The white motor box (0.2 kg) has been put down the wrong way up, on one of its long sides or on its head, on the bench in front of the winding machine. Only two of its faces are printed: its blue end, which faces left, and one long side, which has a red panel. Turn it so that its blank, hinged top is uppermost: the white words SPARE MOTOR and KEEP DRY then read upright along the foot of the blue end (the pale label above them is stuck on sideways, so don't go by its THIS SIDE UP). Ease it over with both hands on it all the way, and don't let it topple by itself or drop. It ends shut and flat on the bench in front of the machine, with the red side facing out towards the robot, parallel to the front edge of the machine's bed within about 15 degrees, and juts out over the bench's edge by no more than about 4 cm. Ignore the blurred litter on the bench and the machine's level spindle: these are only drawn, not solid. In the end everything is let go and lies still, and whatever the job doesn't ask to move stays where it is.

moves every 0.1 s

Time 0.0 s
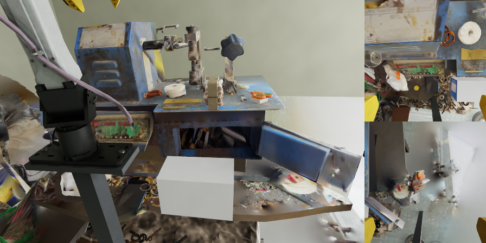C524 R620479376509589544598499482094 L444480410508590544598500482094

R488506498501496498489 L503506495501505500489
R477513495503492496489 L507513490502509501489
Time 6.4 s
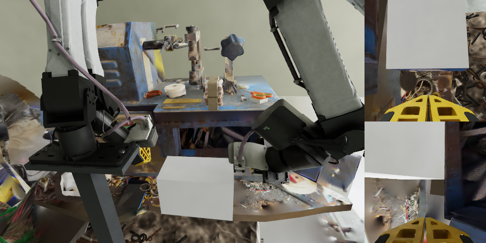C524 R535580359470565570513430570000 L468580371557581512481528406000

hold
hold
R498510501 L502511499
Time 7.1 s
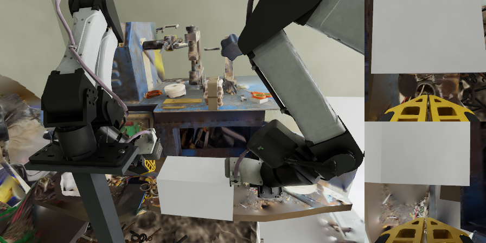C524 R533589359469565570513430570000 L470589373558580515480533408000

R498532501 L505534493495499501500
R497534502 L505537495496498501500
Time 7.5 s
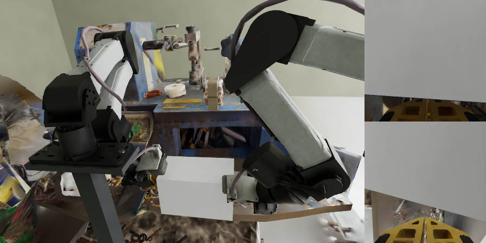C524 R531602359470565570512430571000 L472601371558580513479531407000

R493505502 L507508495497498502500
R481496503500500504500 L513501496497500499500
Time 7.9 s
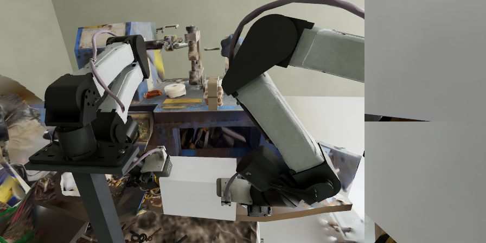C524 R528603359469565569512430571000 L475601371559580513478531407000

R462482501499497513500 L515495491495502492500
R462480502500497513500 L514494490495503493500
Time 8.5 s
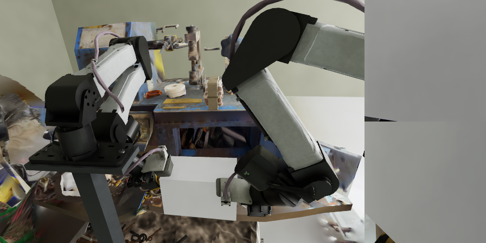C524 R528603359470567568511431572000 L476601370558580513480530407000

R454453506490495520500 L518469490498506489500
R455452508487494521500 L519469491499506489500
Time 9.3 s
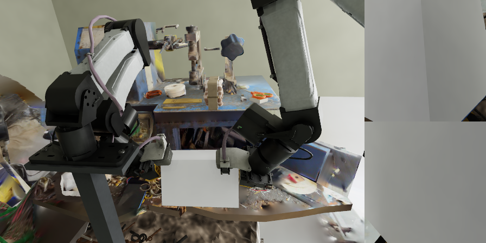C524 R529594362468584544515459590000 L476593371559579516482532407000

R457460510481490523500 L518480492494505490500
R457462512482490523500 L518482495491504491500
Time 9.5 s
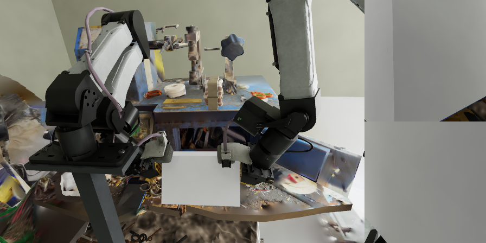C524 R529593361466588532516472595000 L477591370559580513482529406000

R457463514483491523500 L517483496489503492500
R459465515483492522500 L519484502487503492500
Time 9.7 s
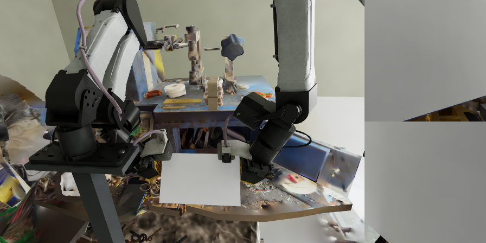C524 R529593360462591517515488598000 L476591368556582505482518403000

R461466517484493521500 L520486505485503492500
R462468518489494520500 L520487507489503491500
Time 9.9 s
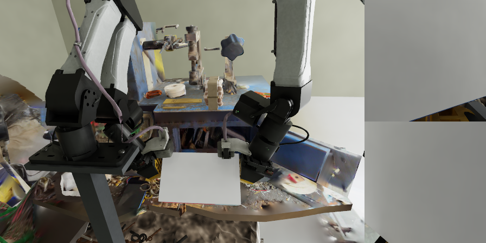C524 R529593360461592508515498599000 L476591368555584498482509402000

R464470518493496519500 L519488507492502490500
R466473517495496518500 L517490504493501490500
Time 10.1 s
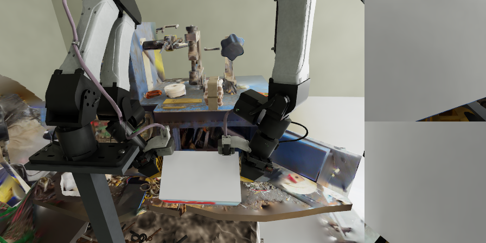C524 R529593361459591502516505599000 L476591369553584493482503402000

R467475515495496517500 L516490504493501491500
R467476514497496516500 L517489504496501490500
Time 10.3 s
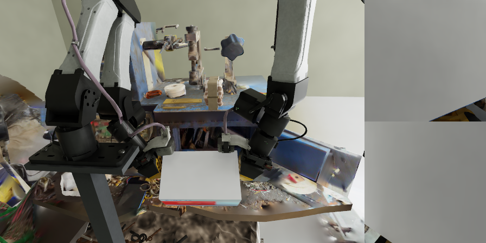C524 R529592362458591499517509598000 L476592368552585489483498401000

R468477513500496515500 L518487506499502489500
R468477512501496515500 L517487504500502489500
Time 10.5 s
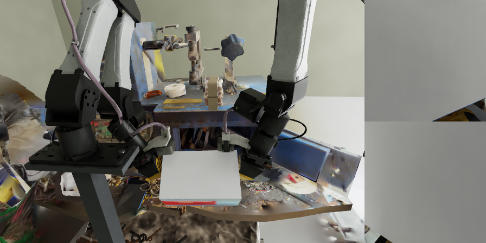C524 R529592362458591499517509598000 L476592368552585489483497401000

R468477511501496515500 L518487505501502488500
R468478511501496515500 L518487505501502488500
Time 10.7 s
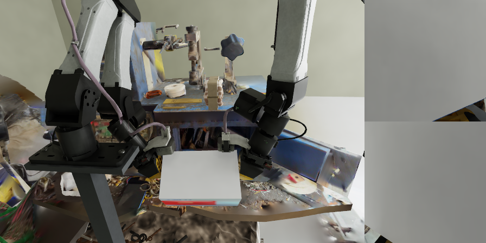C524 R529592362457590499517509598000 L476592368552585489483497401000

R468478511501496515500 L517487503500502489500
R468478511501496515500 L517487503500502489500
R468478511501496515500 L517487504500502489500
R468489504503496514500 L515497497501502489500
R469501496504497512500 L513507490503502489500
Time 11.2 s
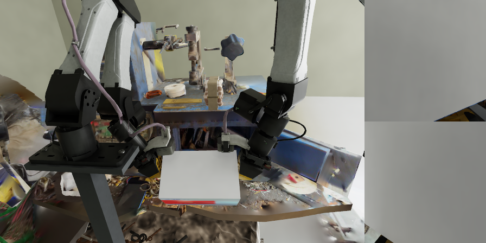C524 R529593362457590500517508598000 L476592370552585491483499401000

R472502503507497511500 L515508495503502489500
R475497511508496510500 L518502500501503488500
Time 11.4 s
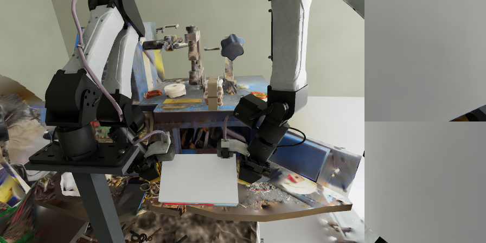C524 R528596363457590505517503598000 L475596371552585497484506402000

R476493520513496509500 L521498508504503487500
R476493523517496509500 L521499510506504487500
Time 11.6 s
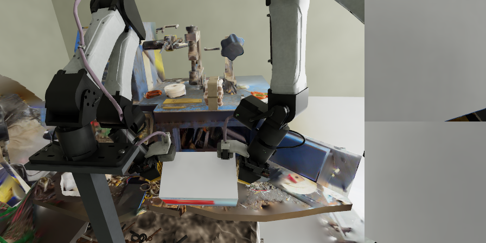C524 R529598366458590512518495598000 L476597374552585502484512402000

R475494521520495508500 L521500509507505487500
R475495517522494507500 L522500505507506487500
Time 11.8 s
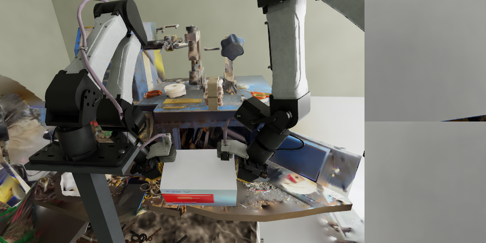C524 R529599370459588523519483597000 L476599378552585508485519403000

R474496513522493506500 L522500503506506486500
R475497510520492506500 L523500501505507486500
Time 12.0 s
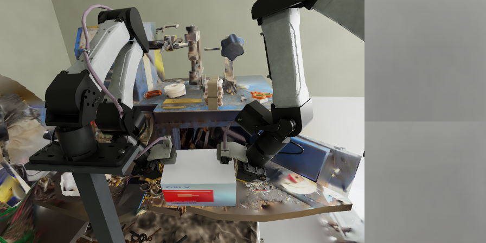C524 R529600373460585535519470594000 L476601381552584514485525404000

R475495505515492506500 L523498497502508486500
R474495502513492506500 L524496495502508486500
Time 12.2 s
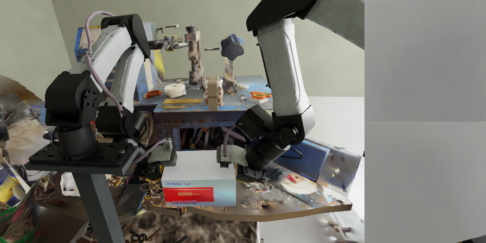C524 R529601375461582543517461591000 L476603382553583516486527405000

R474495500513492506500 L524495496502509486500
R474495499510491506500 L524494494501509487500
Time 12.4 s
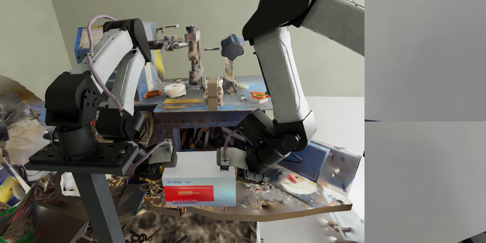C524 R529602376463579549517454587000 L476604383553583518486530406000

R474496495507491506500 L523493492500509487500
R473496494505491507500 L523494491500509487500
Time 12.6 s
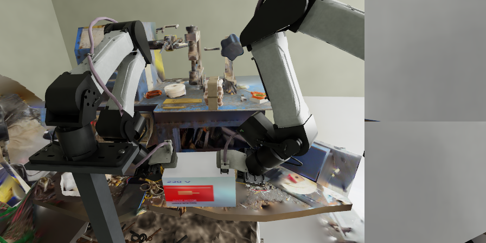C524 R529603376463577552515450585000 L476604383553582519486531406000

R474499493505491507500 L523495490500509487500
R474499492503491507500 L523495490499509487500
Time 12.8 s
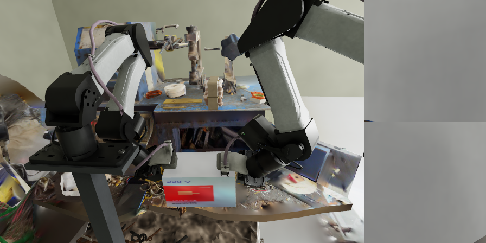C524 R530603376464575555515446583000 L476605383554582520486532406000

R473497492501491507500 L523494490498509488500
R473495494499491508500 L522493490498509488500
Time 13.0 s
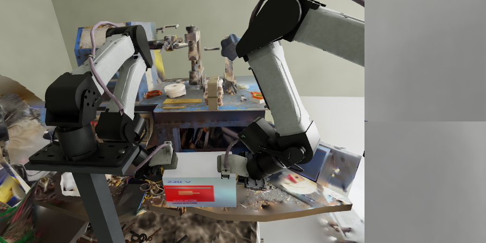C524 R530604376464575556514445583000 L477605383555581520486532406000

R472494495499491508500 L521493489498509489500
R472494495499491509500 L521493489498509489500
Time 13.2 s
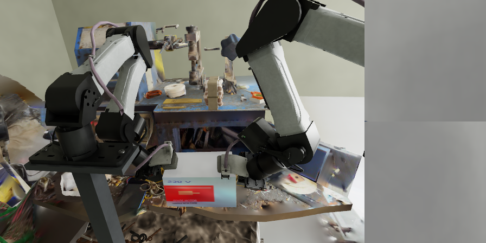C524 R530604376464575556514445582000 L477605383555581520486532406000

R472493495499491509500 L521493489498508489500
R472493495498492509500 L520493489498508489500
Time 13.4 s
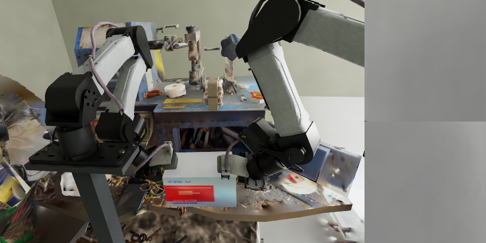C524 R530604376464575556514445582000 L477605383555581520486533407000

R472493495498492509500 L520493489497508489500
R472493495498492509500 L520492489497509489500
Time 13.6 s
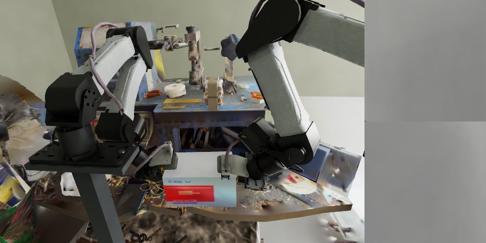C524 R530604376464575556514445582000 L477605383555581520486533407000

R472493495498492509500 L521492489497509489500
R484493496498495506500 L513492492498506492500
R497493497498498502500 L506491494498504495500
R508496495498499500500 L499493498499503497500
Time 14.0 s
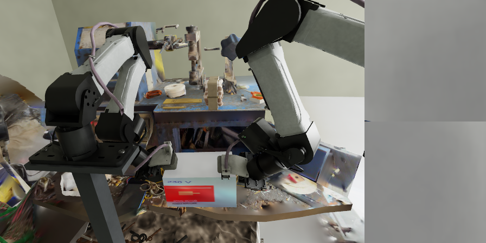C524 R530604375464575556514445582000 L477605383555581520486532406000

R519499493498500499500 L492494501500502499500
R517489490 L490485500500501500500
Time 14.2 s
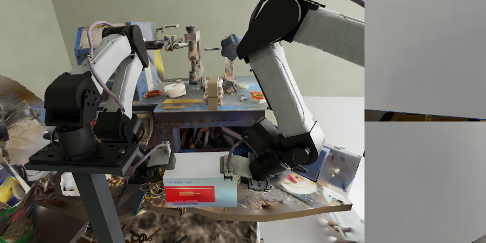C524 R532604374464575555513446583000 L475605382556581517486529405000

R514481486497500499500 L490476496499501501500
R509466483497500500500 L492462490497502501500
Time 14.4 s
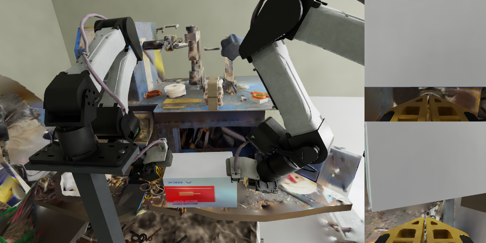C524 R536603370467578553511448585000 L473601380555582514486525404000

R502450485499501503500 L491455486496502501500
R498443484499501505529 L490450489496502501529
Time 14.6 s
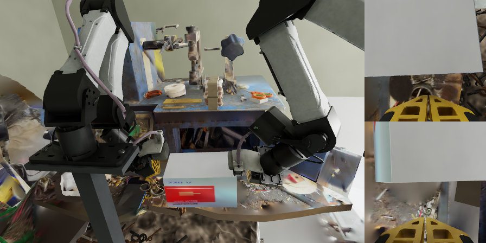C524 R536597368466579552510448585000 L472595377555583510486520403000

R501444483498502504529 L490449492497502500529
R504444486499503504540 L491449496499503500540
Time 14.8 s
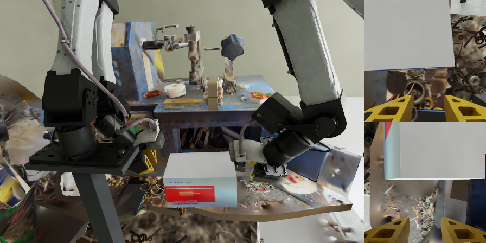C524 R537586364466580550509450586034 L469584372554584502486512402035

R504444488499503504540 L492449498500503500540
R505444489499503504540 L492450499500503501540
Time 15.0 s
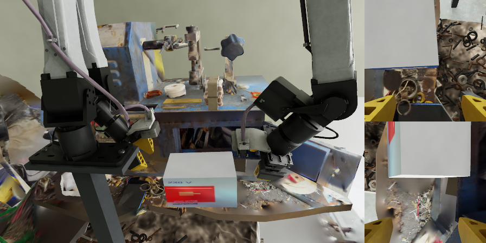C524 R538578361466581548509452587067 L468576369554584497486505401067

R505443490500503505533 L492450503501503501533
R502460495501503505519 L494467512505502501519
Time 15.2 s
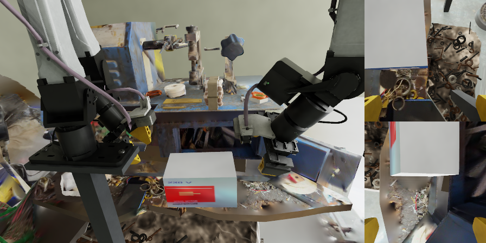C524 R538568360465580548510452587090 L467568367554584494485503401090

R501479499501503505506 L496484516508502501506
R505497498499503501500 L498496510505502501500
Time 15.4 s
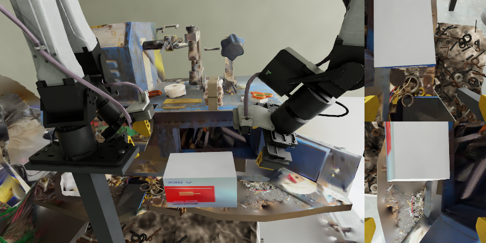C524 R537566360463579549512451586093 L467566369554584497485506401093

R506500497 L499498505502502501500
R505500498 L499498506
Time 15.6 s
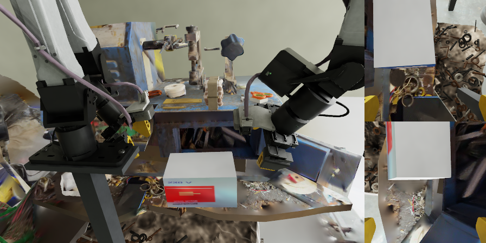C524 R537566360464579549512452587093 L467566369554584497484506401093

R504499499 L499498506
R504499499 L499498505
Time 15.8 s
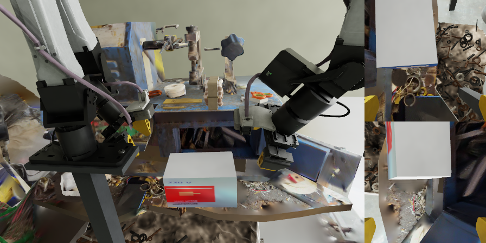C524 R538566360464579549513452587093 L467565370554584497484507402093

R503499499 L499499502
R502499499
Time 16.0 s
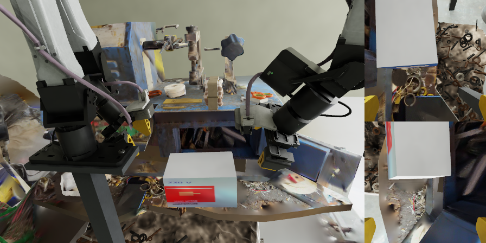C524 R538566360464579549513452587093 L466565370554584497484507402093

L499500502
hold
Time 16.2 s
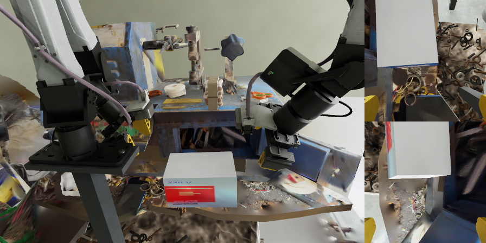C524 R538566360464579549514452587093 L466565371554584497484507402093

hold
hold
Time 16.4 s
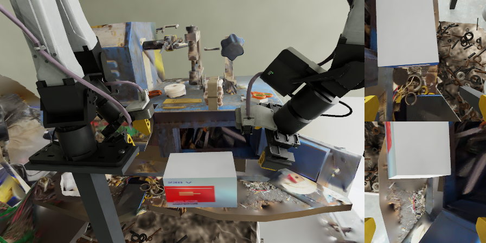C524 R538566360464579550514452587093 L466565371553584498483508402093

hold
hold
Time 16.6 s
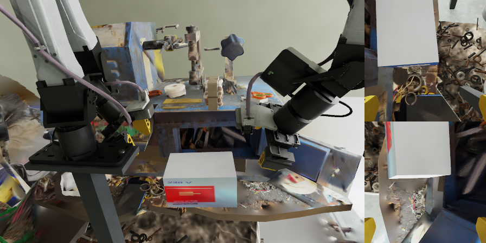C524 R538566360464579550514452587093 L466565371553585497483508402093

hold
hold
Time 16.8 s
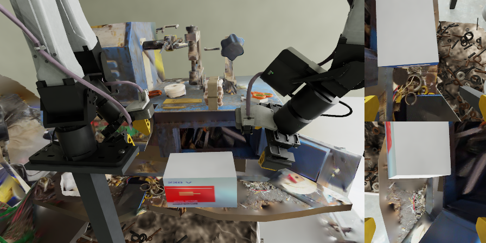C524 R538565360464579550514452587093 L466565371553585497483508402093

hold
hold
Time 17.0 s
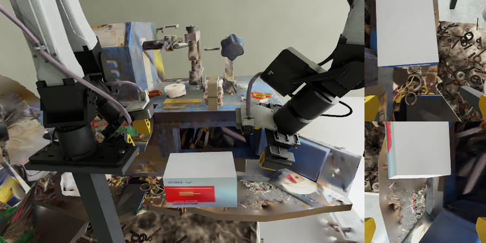C524 R538566360464579550514452587093 L466565371553585497483508402093

hold
hold
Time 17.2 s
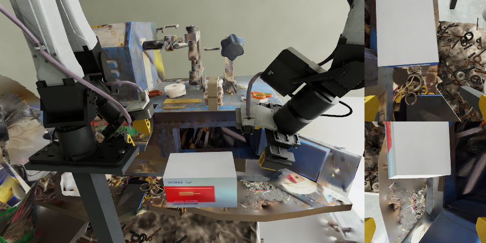C524 R538566360464579550514452587093 L466565371553585497483508402093

hold
hold
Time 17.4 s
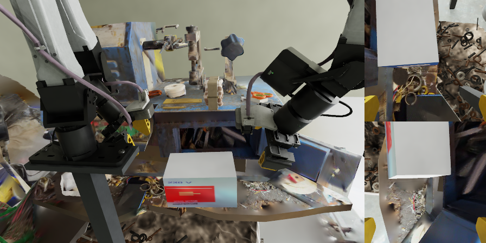C524 R538566360464579550514452587093 L466565371553585498483508402093

done
